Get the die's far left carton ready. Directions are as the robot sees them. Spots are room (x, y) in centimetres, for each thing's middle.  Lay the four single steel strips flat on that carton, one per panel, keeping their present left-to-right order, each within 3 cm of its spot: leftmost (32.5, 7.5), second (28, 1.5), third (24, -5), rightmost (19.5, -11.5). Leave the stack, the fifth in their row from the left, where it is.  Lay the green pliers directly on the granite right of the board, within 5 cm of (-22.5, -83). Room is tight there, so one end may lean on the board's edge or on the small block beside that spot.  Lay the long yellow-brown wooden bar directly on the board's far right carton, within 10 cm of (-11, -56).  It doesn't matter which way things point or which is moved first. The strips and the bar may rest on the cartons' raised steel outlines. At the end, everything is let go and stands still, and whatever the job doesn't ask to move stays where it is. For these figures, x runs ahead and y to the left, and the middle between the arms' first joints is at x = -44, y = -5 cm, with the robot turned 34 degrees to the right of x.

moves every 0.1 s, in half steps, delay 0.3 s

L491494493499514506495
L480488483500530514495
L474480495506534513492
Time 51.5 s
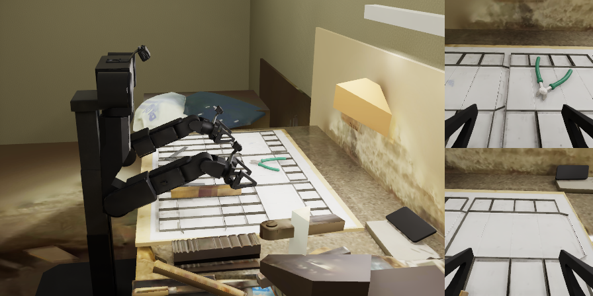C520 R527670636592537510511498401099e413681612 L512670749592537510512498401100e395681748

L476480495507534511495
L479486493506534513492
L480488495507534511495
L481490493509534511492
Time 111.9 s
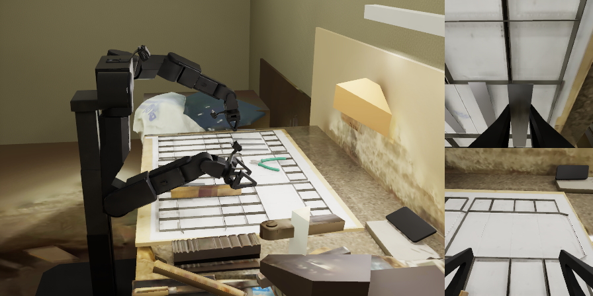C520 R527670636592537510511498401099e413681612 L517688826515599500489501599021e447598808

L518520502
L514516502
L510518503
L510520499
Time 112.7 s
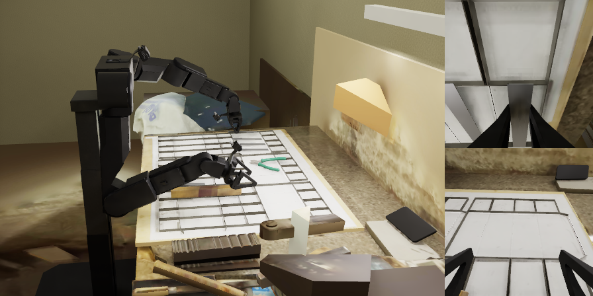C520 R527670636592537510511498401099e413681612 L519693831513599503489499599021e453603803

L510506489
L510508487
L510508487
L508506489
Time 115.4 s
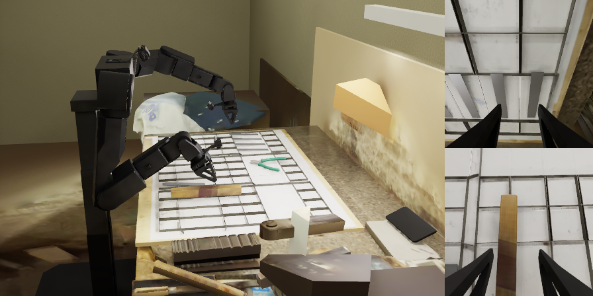C520 R494677653561579503508498400052e403682625 L513677821514599500489502599043e438591813

R480508513501500506500e492498497
R479510509501500508500e495498495
R483508510
R488506500
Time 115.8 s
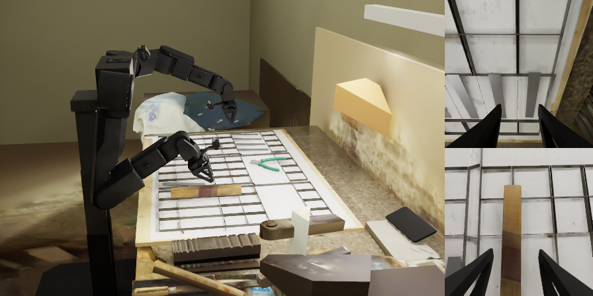C520 R490678655557582503506499400052e402682626 L512676822514599501489501599043e438590813

R488506500
R494502499
R494502501
R494502501
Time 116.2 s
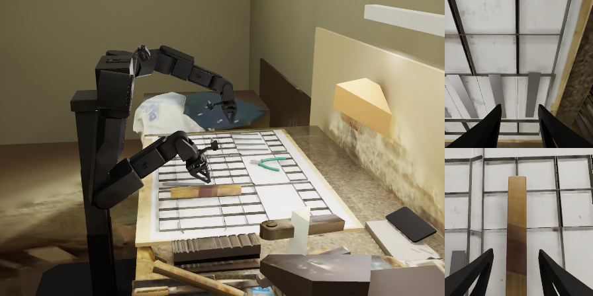C520 R488679656555583504507500400052e401682626 L512676822514599501489501599043e438590813

R494502499
R494502499
hold
hold
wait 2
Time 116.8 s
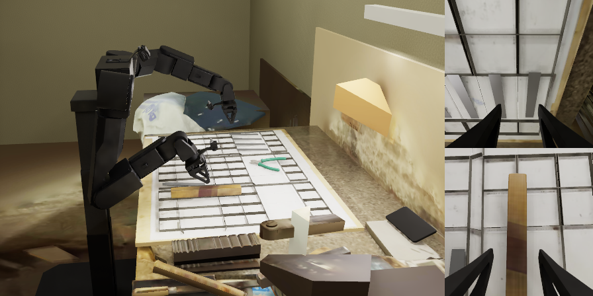C520 R488680656555584503507500400052e400682626 L512676822514599501489501599043e438590813

R500522500500500502500
R500538500
R494546497497498506500
R494550497497498508500
R498540498
R498536500e499498478
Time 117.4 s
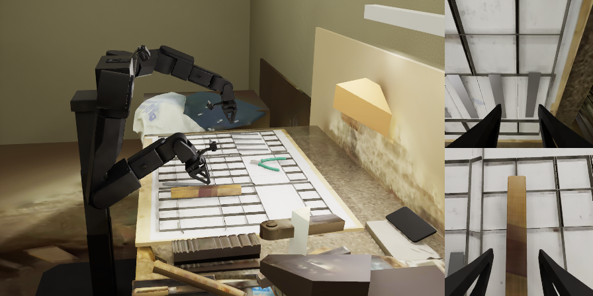C520 R488681656557582503506500400052e398682626 L512676822514599501489501599043e438590813

R496532497e501498476
R498526500
R498524502
R497526504
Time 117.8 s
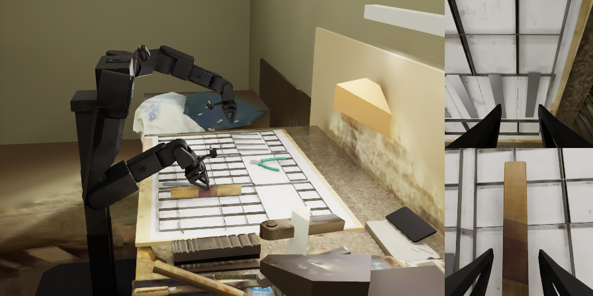C520 R488687656556583503506499400052e396681624 L512676822514599501489501599043e438590813

R498528502
R496526501
R496518499e506500485
R498512500e506500485
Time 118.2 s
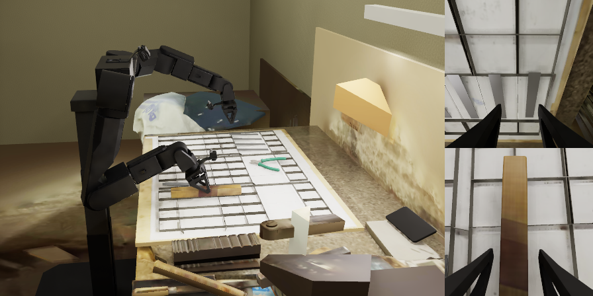C520 R488690656556583503507499400052e396681622 L512676822514599501489501599043e438590813

R500510500500496502460
R502508502500498502460
R502508500500500502462
R502508498500500502471
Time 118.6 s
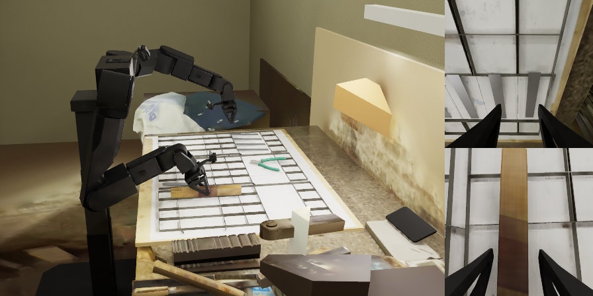C520 R487691655556583503507499400045e396681620 L512676822514599501489501599043e438590813

R502508498498500502471
R502508498498500502471
R502508500
R502508500
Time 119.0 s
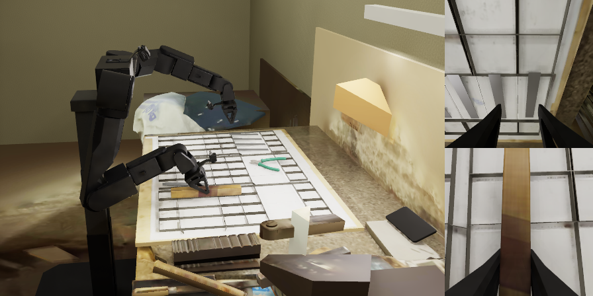C520 R487691656556583504507500400030e396681620 L512676822514599501489501599043e438590813

R502508500
R502508500
R502508500
R502508500
R502508500
R502508500
R502494500
R502482500
R517462496
R537444497502498498490
R564438492503494492490
R579444484501492490490
R584454475499492490490
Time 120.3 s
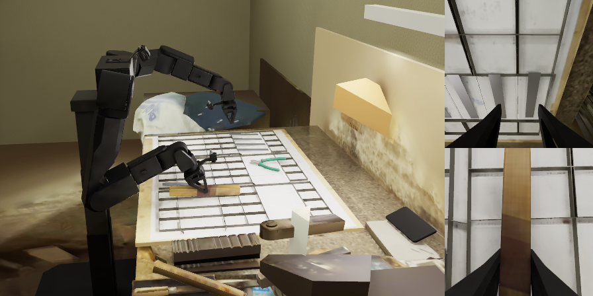C520 R486690656551586503508499400030e399681620 L512676822514599501489501599043e438590813

R584466479501492492490
R582478479499494496490
R582478479499492496490
R581480481501492496490
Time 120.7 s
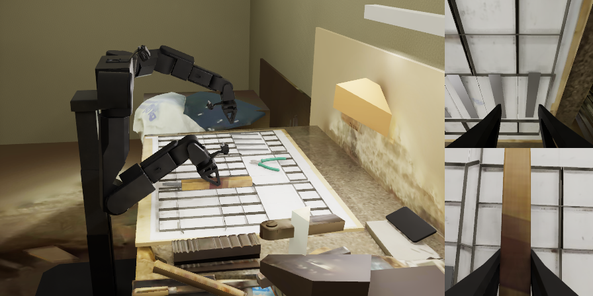C520 R499682654552585508515500401030e414682617 L512676822514599501489501599043e438590813

R584482477499492494490
R584486479499492496490
R582486477499492496490
R584486479501492496490
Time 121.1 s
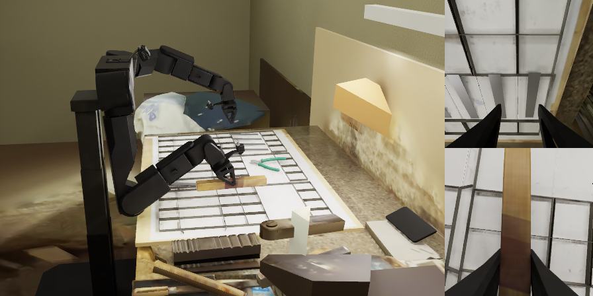C520 R512681651551585512523500403030e427680612 L512676822514599501489501599043e438590813

R582490477501494496490
R584492479501494496490
R582494479501492496490e568462463
R582496479501492496490e568458461
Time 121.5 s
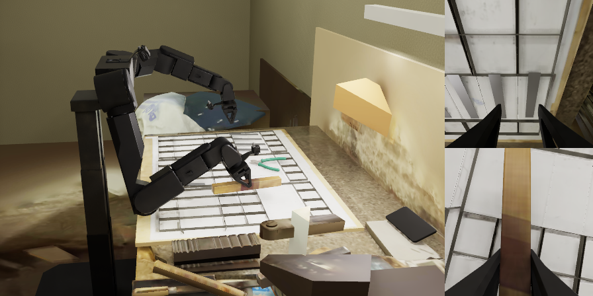C520 R526682649551585515530499405030e439676607 L512676822514599501489501599043e438590813

R580500474494490497490
R549496492
R543498498502496498490
R545500498503494496490
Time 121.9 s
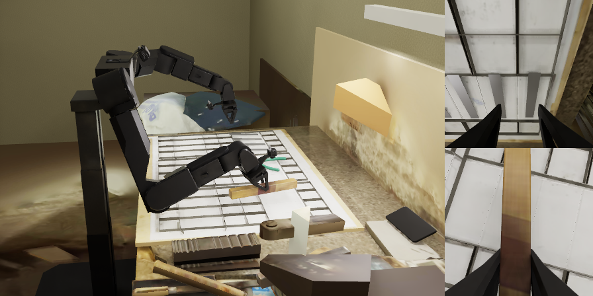C520 R540684644550584518536499407030e449670601 L512676822514599501489501599043e438590813

R552496491501496496490e543470483
R538488491e533474482
R527492492
R528492502
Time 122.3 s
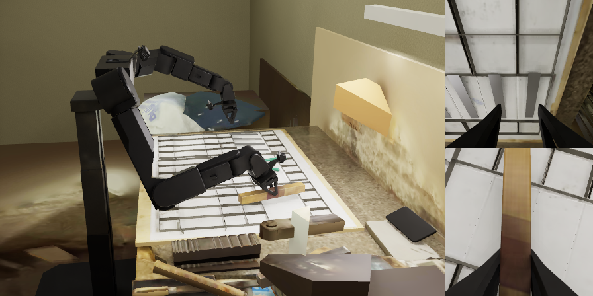C520 R547687644549585521540500408030e454667600 L512676822514599501489501599043e438590813

R529490506
R526490503
R521488507
R517492506
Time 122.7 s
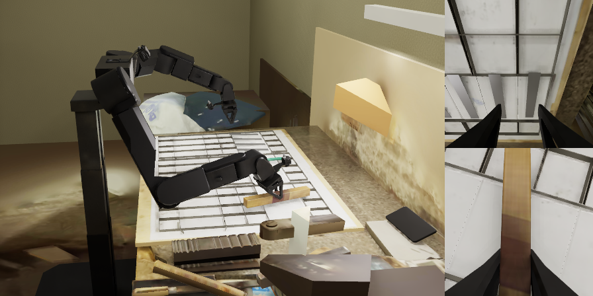C520 R551690641549585520540499408030e457665598 L512676822514599501489501599043e438590813

R513498508
R511504508
R509502507e510492497
R505502505e510492497
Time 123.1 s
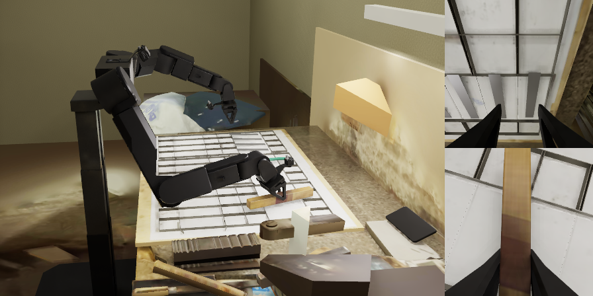C520 R553690641550584520540499408030e459664598 L512676822514599501489501599043e438590813

R501502504
hold
hold
hold
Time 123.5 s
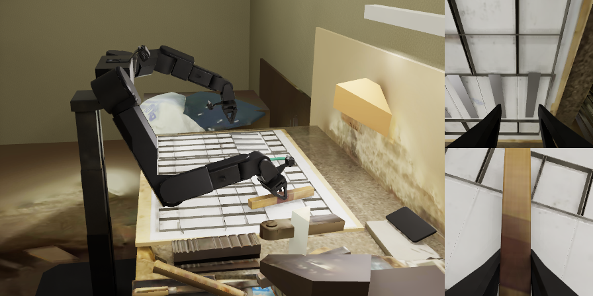C520 R554690642551584521541499409030e460663598 L512676822514599501489501599043e438590813

hold
hold
hold
hold
R500502500500498502540
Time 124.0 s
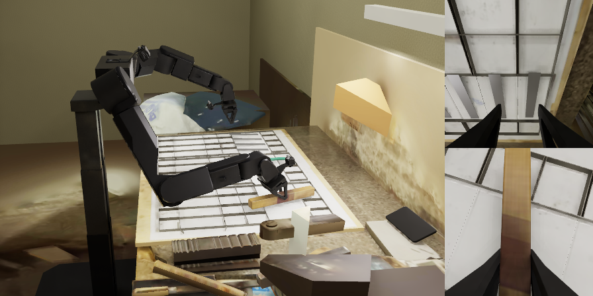C520 R555690642551584521541499409030e460663598 L512676822514599501489501599043e438590813

R500502500500498502540
R502498498500500500536
R504488501501500496515
R504486501
R504490501
R502492498
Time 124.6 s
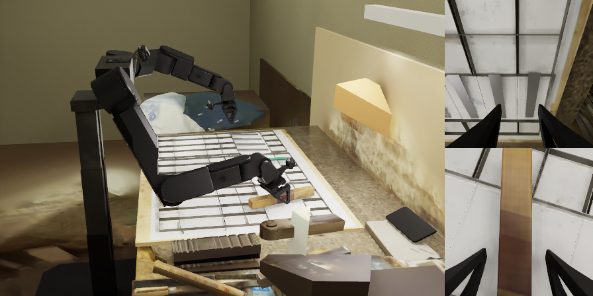C520 R554692642549585521541499409069e460663598 L512676822514599501489501599043e438590813

R502494500
R501470506
R500450512
R504430533501492496500
R504426549501486494500
R499440566499474496500
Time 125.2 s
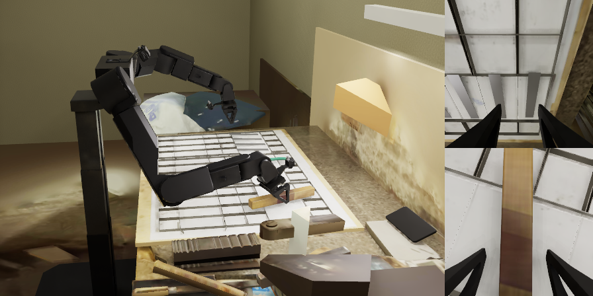C520 R553691642548586520541499409069e461662598 L512676822514599501489501599043e438590813

R491458580496464497500
R491470584494460497494e542468506
R490476587494460497494e546466506
R491486580490460497493
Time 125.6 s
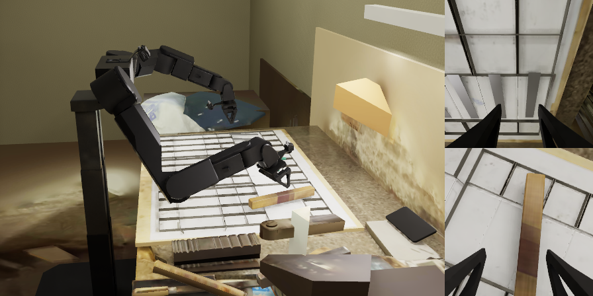C520 R554679649547585524551496414069e465659599 L512676822514599501489501599043e438590813

R493490570492462499500
R492502572492462499495
R494504578494462499500
R488506587496460499495e546464532
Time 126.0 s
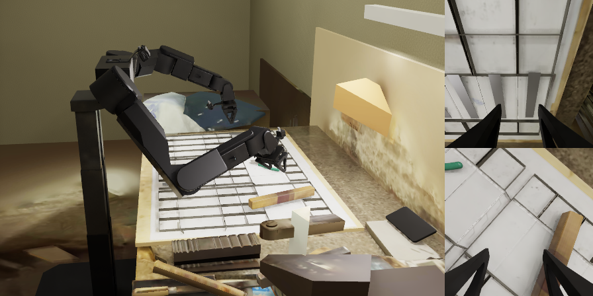C520 R551673665541585533574490433061e473654600 L512676822514599501489501599043e438590813

R491506586494460499500e548460535
R492508578490460497495
R491510582494462497500
R489514583494462497495
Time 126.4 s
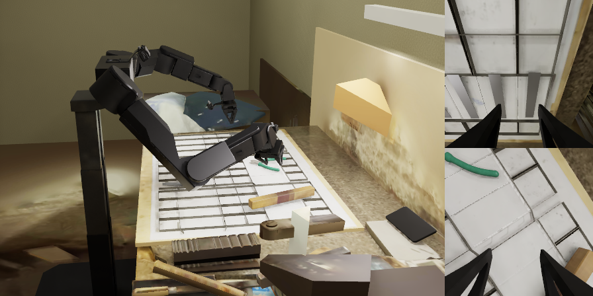C520 R549673679533586539589485457054e481648605 L512676822514599501489501599043e438590813

R491516582494462497500
R494514578495462495495
R494516578493464495500
R492518578493464495495
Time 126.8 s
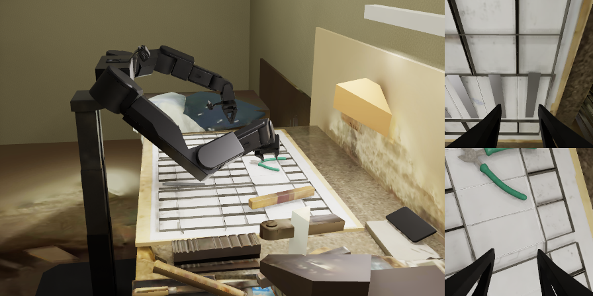C520 R547674694524586545597481486048e488641613 L512676822514599501489501599043e438590813

R490520575495464495500
R494514548496478499500
R497514536496484499500
R495518540496480497500
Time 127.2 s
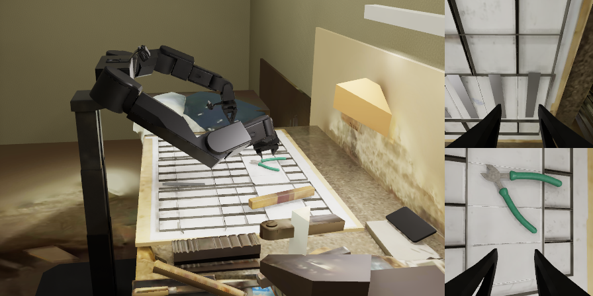C520 R545676709516586548596475513041e494633624 L512676822514599501489501599043e438590813

R494516542494482497500
R492506543498484498500
R494508531498488498500
R500514518496492497500
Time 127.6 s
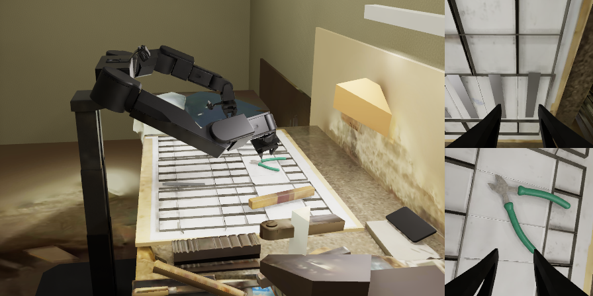C520 R544679716510587549593474527040e498627632 L512676822514599501489501599043e438590813

R498512518496492499500
R495508524496490499500
R497504524498492498500
R495506522498492498500
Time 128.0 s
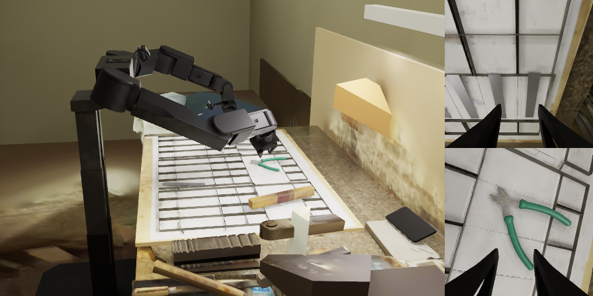C520 R544681721508586550590472535040e499623638 L512676822514599501489501599043e438590813

R496510518498492498500
R498506512
R499500510
R499498508
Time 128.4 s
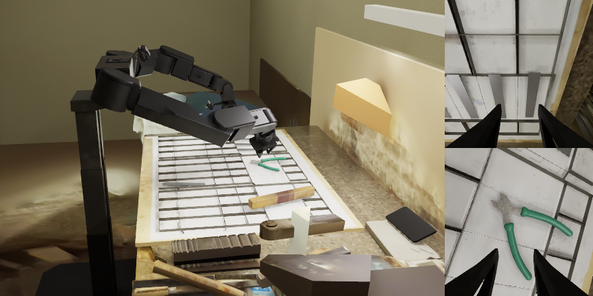C520 R543682724505586550587472540040e499621642 L512676822514599501489501599043e438590813

R499500508
R497500508
R497500508
R497498508
R499498506
hold
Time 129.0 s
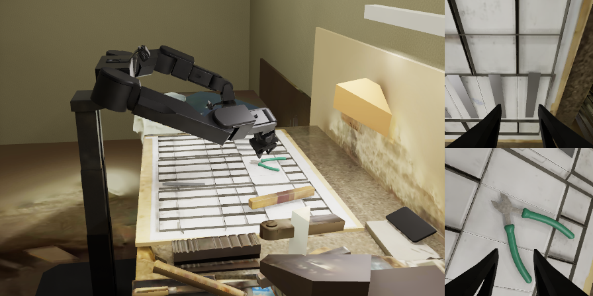C520 R543682724505587550587472541040e499620643 L512676822514599501489501599043e438590813

hold
hold
hold
R502524502500504500500
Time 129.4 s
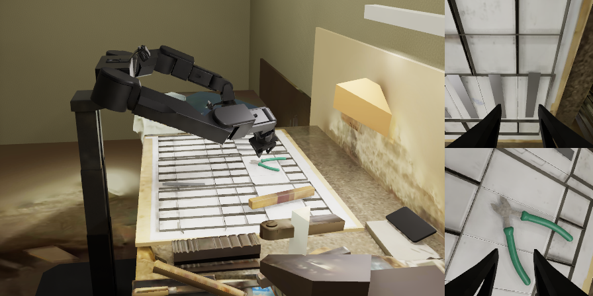C520 R542682725505587549586471542040e499619644 L512676822514599501489501599043e438590813

R504542503500508500500
R496548501497506504500
R488548500
R486550498
R486546496
R486542496
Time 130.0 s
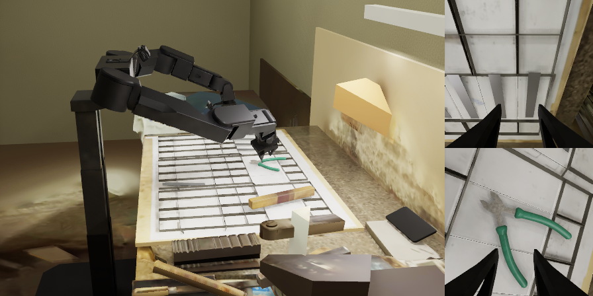C520 R545685726509587549587469539040e499619646 L512676822514599501489501599043e438590813

R486536498
R484534500
R484536500
R484536500
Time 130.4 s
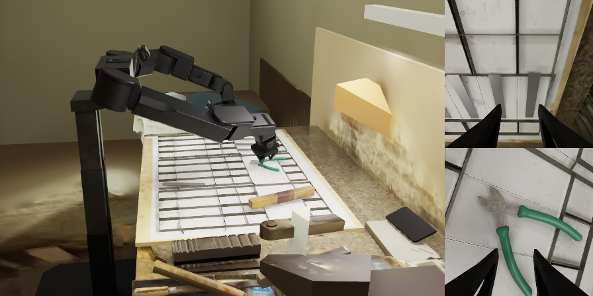C520 R545690726508587549587470539040e498620649 L512676822514599501489501599043e438590813

R484534498
R484528498
R486524498
R486522500
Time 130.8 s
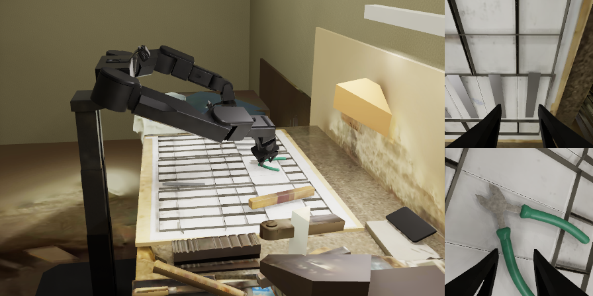C520 R545692726508587549587470539040e498620650 L512676822514599501489501599043e438590813

R484520500
R484518500501500504460
R484518502501500504460
R490514499501502504476
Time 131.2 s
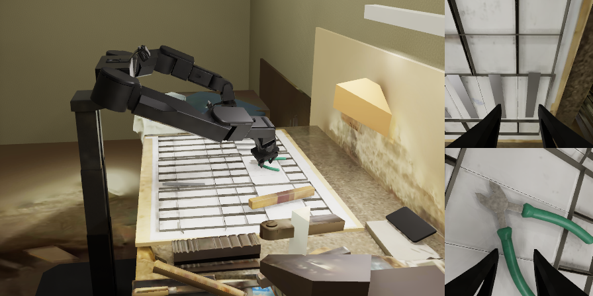C520 R545693726508587548587470539040e498620651 L512676822514599501489501599043e438590813

R492512497500502502488
R492510497500500502489
R490510499501500504489
R492510499
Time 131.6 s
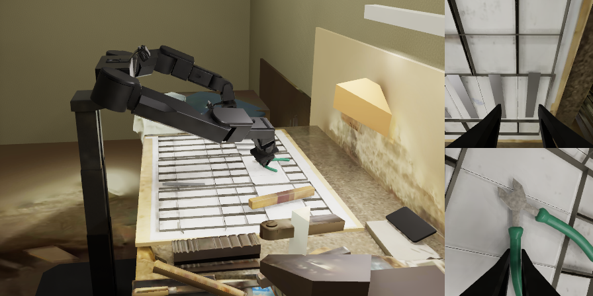C520 R545694726508587549587470538012e498621651 L512676822514599501489501599043e438590813

R494510497
R495510493
R497510494
R494510497
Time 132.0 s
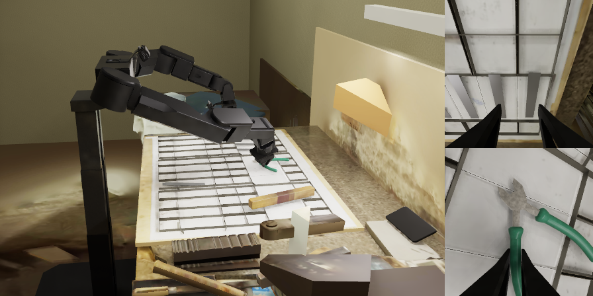C520 R544694727508587549587470539012e498621651 L512676822514599501489501599043e438590813

R494510497
R497510494
R497510496
R497496496
R497484496
R500458488
R509436477
R523422463505506495490
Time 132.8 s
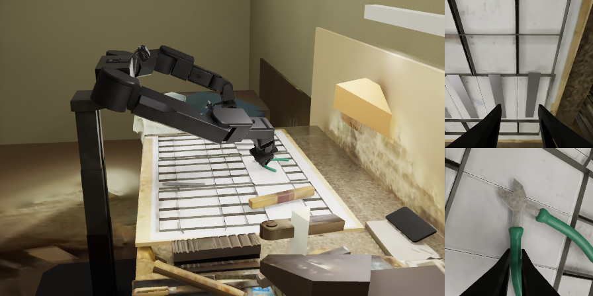C520 R544694727507587548588471538012e498621650 L512676822514599501489501599043e438590813

R528416459507512493490
R522426457509520493490
R519440450507526495490
R517446448509528495490
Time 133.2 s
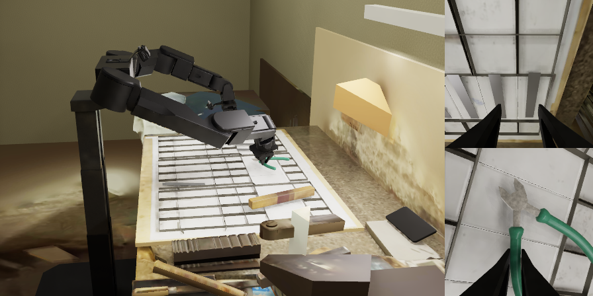C520 R544688719507589545590475535012e498624641 L512676822514599501489501599043e438590813

R522444444507528495490
R522444440507530493490
R524448441507530493490
R518454438507530495490
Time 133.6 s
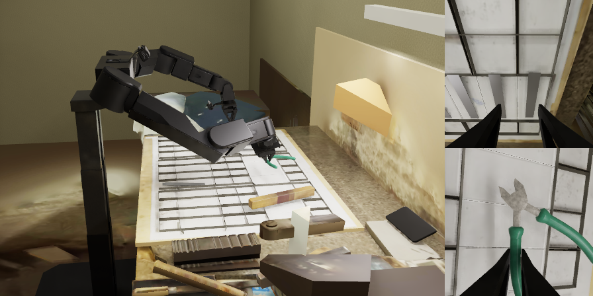C520 R546682707516589542595475517012e495632626 L512676822514599501489501599043e438590813

R523456436505532493490
R523456436505530493490
R521458436505530493490
R523460434505532493490
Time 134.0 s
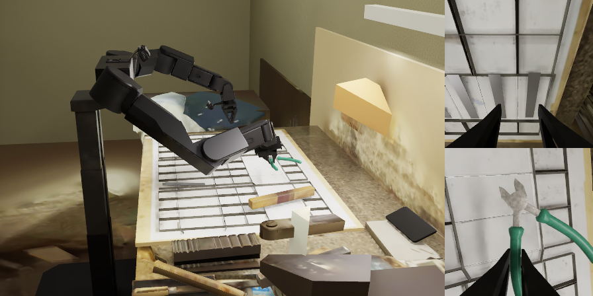C520 R549678693526589537596474493012e490638615 L512676822514599501489501599043e438590813

R521462432505532493490
R521464432505532493490
R523464432505532493490
R523466430503534492490
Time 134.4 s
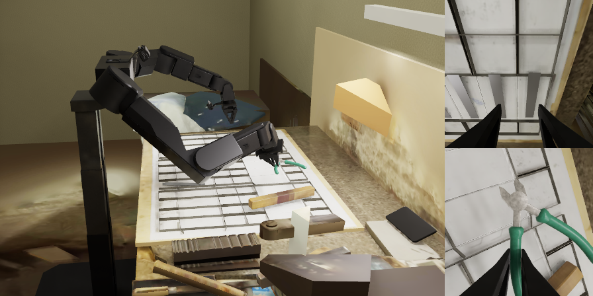C520 R552676679535589530592473471012e485642606 L512676822514599501489501599043e438590813

R526466429503534492490
R524470428501532492490
R526470427501534492490
R526472427501534494490e493486465
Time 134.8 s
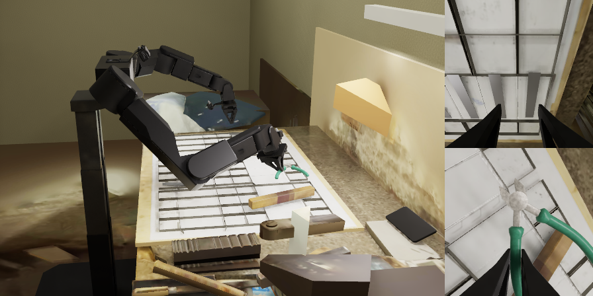C520 R555675665542588521582474449012e480646600 L512676822514599501489501599043e438590813

R526472427501534494490e495482465
R524474423499532492490
R523476430501532492490
R521480432501532494490
